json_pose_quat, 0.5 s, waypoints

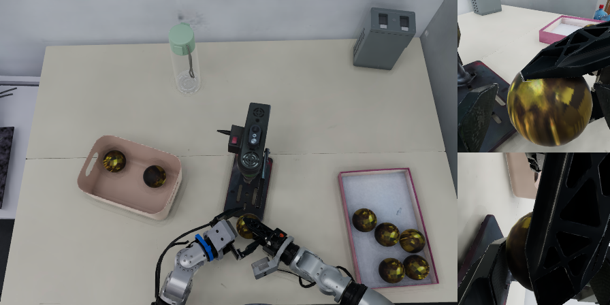R 284 11 92, 57 81 -12, 7 10 99, 57. L 285 6 94, 54 -82 -19, -83 -55 2, 81. Camera 55 58 1079, 39 0 -92, 3 -100 1
{"right": {"position": [0.284, 0.011, 0.092], "rotation": [0.199, 0.227, 0.714, 0.632], "gripper": 0.057}, "left": {"position": [0.285, 0.006, 0.094], "rotation": [0.307, 0.683, -0.359, 0.558], "gripper": 0.081}}

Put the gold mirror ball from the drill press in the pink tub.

{"right": {"position": [0.284, 0.012, 0.093], "rotation": [0.199, 0.227, 0.713, 0.633], "gripper": 0.046}, "left": {"position": [0.284, 0.006, 0.096], "rotation": [0.308, 0.682, -0.359, 0.559], "gripper": 0.050}}
